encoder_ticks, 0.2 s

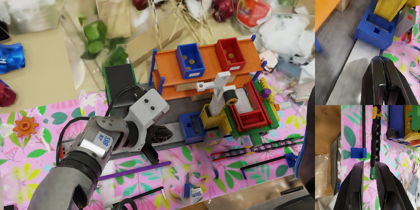R joints -38 -87 113 4 -10 -29 -43, 129 -235 58, 51 52 -68, 80 1 60, 13. L joints -46 49 -59 15 -46 15 -40, 256 33 48, 5 -80 -59, -92 -26 28, 0. Camera 20 194 715, 40 -21 -89, -28 -95 10
1613,1061,3330,2088,1934,1715,1559,13,1520,2607,1373,2221,1526,2222,1594,0

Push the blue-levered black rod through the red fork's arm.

1616,1057,3333,2090,1932,1718,1559,12,1520,2607,1373,2221,1526,2222,1594,0
